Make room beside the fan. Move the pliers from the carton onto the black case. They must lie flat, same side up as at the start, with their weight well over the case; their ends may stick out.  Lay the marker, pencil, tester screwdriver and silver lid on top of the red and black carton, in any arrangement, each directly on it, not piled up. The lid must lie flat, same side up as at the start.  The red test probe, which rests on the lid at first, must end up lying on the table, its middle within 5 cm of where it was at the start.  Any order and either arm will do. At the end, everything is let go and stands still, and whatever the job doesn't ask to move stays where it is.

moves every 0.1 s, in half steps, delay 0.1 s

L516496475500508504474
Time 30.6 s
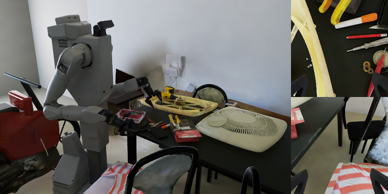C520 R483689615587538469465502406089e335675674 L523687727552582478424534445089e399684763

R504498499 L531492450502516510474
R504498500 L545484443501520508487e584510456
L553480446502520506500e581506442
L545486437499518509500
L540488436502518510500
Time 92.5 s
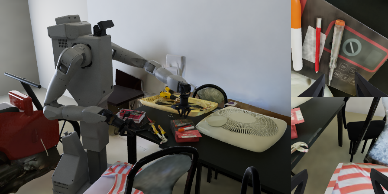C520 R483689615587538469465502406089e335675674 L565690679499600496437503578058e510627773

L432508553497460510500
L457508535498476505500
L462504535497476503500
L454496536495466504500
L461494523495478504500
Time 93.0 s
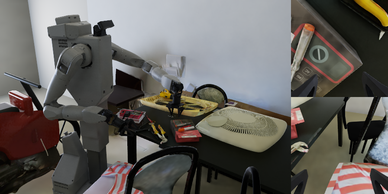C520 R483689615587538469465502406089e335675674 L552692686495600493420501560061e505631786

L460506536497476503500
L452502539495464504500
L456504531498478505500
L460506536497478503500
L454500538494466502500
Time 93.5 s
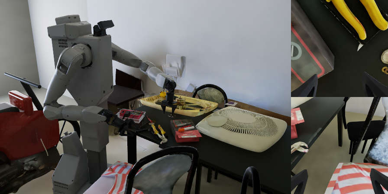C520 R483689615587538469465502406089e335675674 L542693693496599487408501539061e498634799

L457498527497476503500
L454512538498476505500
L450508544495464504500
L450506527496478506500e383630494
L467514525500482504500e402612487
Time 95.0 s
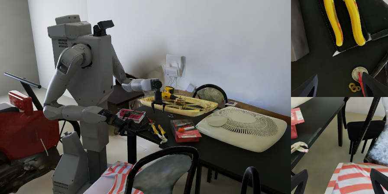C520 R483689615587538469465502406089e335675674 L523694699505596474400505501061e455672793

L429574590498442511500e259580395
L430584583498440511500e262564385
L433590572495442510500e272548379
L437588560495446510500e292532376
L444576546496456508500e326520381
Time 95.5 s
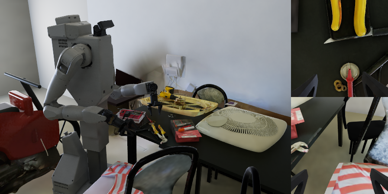C520 R483689615587538469465502406089e335675674 L516703708510596472404502473061e426683778

L457568535498468505500e358510386
L466558523498478505500e392504397
L474546512498486505500e423500413
L484534502498494505500e452498434
L489522493
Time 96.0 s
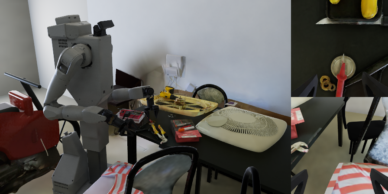C520 R483689615587538469465502406089e335675674 L512712712512596473408500460061e407685763

L498514494
L503514501
L503512501e492498484
L501508504e493498486
hold
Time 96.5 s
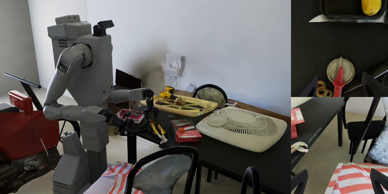C520 R483689615587538469465502406089e335675674 L511716712511596473408500460061e403684757

hold
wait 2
L499514503
L497526503
L494532500
L494526500
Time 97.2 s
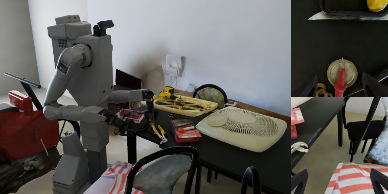C520 R483689615587538469465502406089e335675674 L511720713512596474408500460061e402684756

L497516499
L500512500
L500508500500498500475
L500504500500498500475
L496504500498500501487
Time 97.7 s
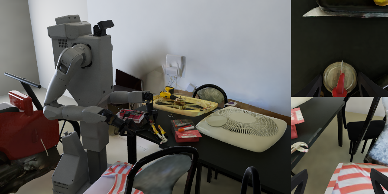C520 R483689615587538469465502406089e335675674 L511722712512596474408501460049e401684755

L496504500498500501490
L496504500499500503490
L496504500501500502490
L496492501
L498480501
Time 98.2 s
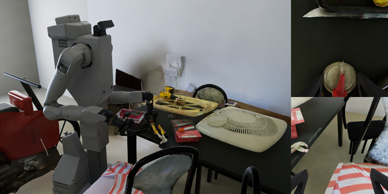C520 R483689615587538469465502406089e335675674 L511722712512596473408501460047e401684755

L501482502
L507488502
L507492502
L507494502
L507494502
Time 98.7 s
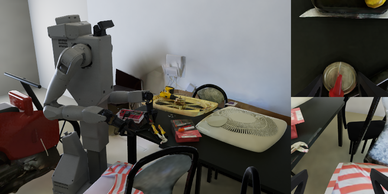C520 R483689615587538469465502406089e335675674 L510721712511596473409499460047e401684755

L506494500
L504494500
L503496501
L503496501
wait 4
L508498493
L514496486
L527494475
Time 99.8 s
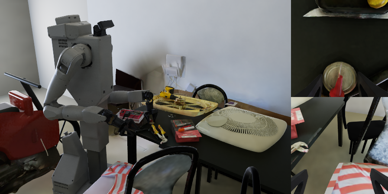C520 R483689615587538469465502406089e335675674 L511720712512596473409500459047e402684755

L532496467
L539496460
L542494459
L526474471
L509454484
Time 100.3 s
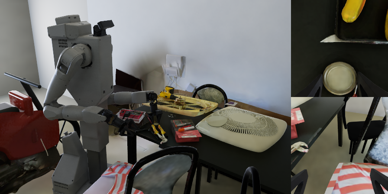C520 R483689615587538469465502406089e335675674 L520719705511596474409500459047e413685752

L532430482497512499490
L560420472499524498490
L586426473500524496490
L587440475500520494490e620488526
L569458473499520498490e621482556
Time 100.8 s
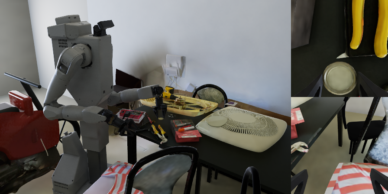C520 R483689615587538469465502406089e335675674 L532702698508595471404500473047e430684753

L543480489502514499490
L556488496504512499490
L565490480502516499490
L570490466500518500490
L549486471497512499490
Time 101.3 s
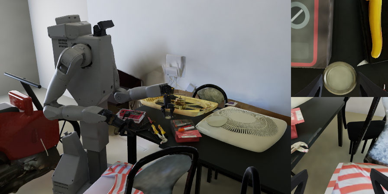C520 R483689615587538469465502406089e335675674 L544701695503596472401499487047e449680756

L549490476497512499490
L545498473498514501490e555478493
L546502475501514502490e559474498
L541492478500512500490
L539492490499508498490
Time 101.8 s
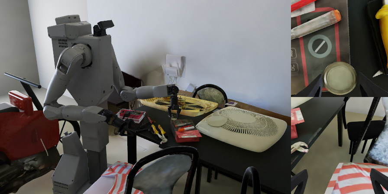C520 R483689615587538469465502406089e335675674 L554700687500596471400499498047e461675753

L525496493
L510506492e520490520
L502514495e515494529
L503520509
L503516508
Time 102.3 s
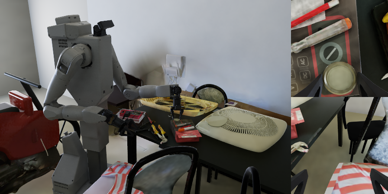C520 R483689615587538469465502406089e335675674 L557701686500596470400500500047e466673755

L500514500
L499514498e509496518
L497514499e510496522
L500510506
L503504503
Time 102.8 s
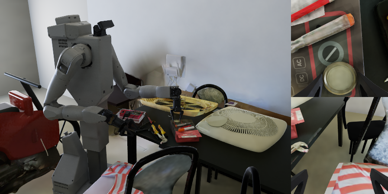C520 R483689615587538469465502406089e335675674 L557704686499596470400499500047e466672757

hold
hold
hold
L501498497500502500514
L499498498500502500513
L500498500500500500510
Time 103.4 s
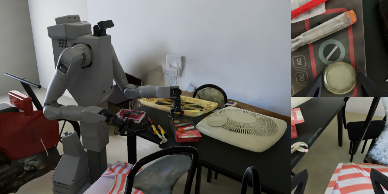C520 R483689615587538469465502406089e335675674 L557704686500596471400500500058e467672758

hold
hold
hold
L500476500
L500452500
L503434509
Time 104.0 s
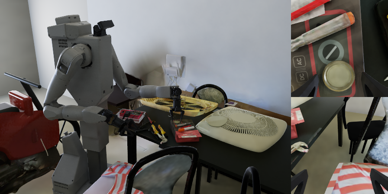C520 R483689615587538469465502406089e335675674 L556701686498595470400498500059e468672759

L510430522e533480543
L508436529e535478553
L508440538
L506464523
L505484507
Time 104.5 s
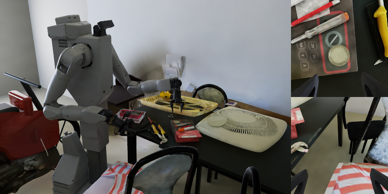C520 R483689615587538469465502406089e335675674 L557688691500596471400500501059e473668766

hold
hold
hold
hold
hold
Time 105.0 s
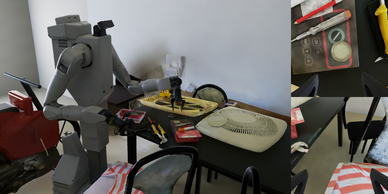C520 R483689615587538469465502406089e335675674 L558686692500596471400500500059e474668767

hold
hold
hold
hold
hold
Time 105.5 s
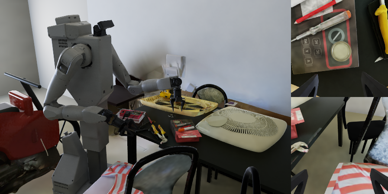C520 R483689615587538469465502406089e335675674 L558686692500596471400500500059e474668767

hold
hold
hold
hold
hold
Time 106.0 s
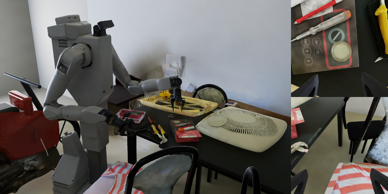C520 R483689615587538469465502406089e335675674 L558686692500596471400500500059e474668767

done
